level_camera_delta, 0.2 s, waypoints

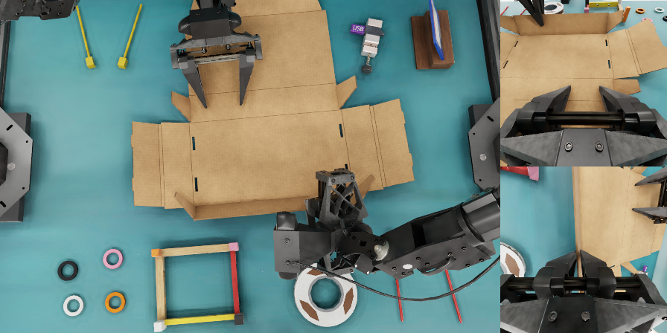R 96 724 90, -34 85 40, -4 -44 90, 3. L -50 750 283, 10 52 -85, -99 2 -11, 56. Camera 766, 0 98 21, 100 0 0

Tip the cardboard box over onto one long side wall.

R499472502477501499497 L497505490501502502499
